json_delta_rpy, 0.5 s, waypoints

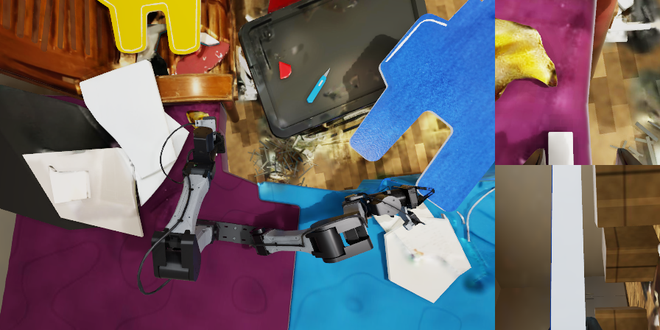R 243 -622 141, 33 -94 4, 6 -3 -100, 10. L 364 122 78, 61 10 -78, 16 -99 0, 32. Camera 217 -74 951, 5 6 -100, 12 -99 -5

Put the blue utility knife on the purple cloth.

{"right": {"position": {"x": 0.0, "y": 0.0, "z": -0.1}, "grip": 0.00}, "left": {"position": {"x": 110.0, "y": -94.9, "z": 30.6}, "rotation": {"roll": 0.7, "pitch": -5.5, "yaw": -12.7}}}
